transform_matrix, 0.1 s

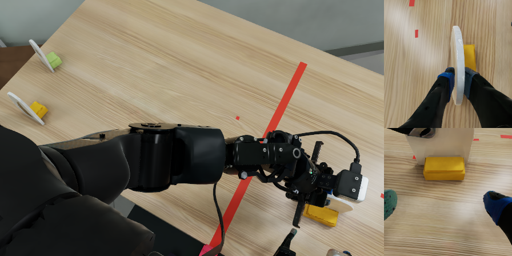R 196 -185 49, 88 9 -47, 10 -99 -1, 95. L 277 -161 71, 12 -66 -74, -99 -10 -7, 6. Camera 44 14 675, 36 20 -91, 48 -88 0
right matrix: 0.473 0.101 0.875 0.196 0.043 -0.995 0.092 -0.185 0.880 -0.006 -0.475 0.049; gripper: 0.095
left matrix: 0.029 -0.992 0.122 0.277 -0.740 -0.104 -0.665 -0.161 0.672 -0.071 -0.737 0.071; gripper: 0.006

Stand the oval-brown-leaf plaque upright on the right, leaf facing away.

right matrix: 0.473 0.102 0.875 0.196 0.043 -0.995 0.092 -0.184 0.880 -0.006 -0.475 0.049
left matrix: 0.034 -0.992 0.117 0.277 -0.741 -0.104 -0.663 -0.159 0.670 -0.064 -0.739 0.070; gripper: 0.045
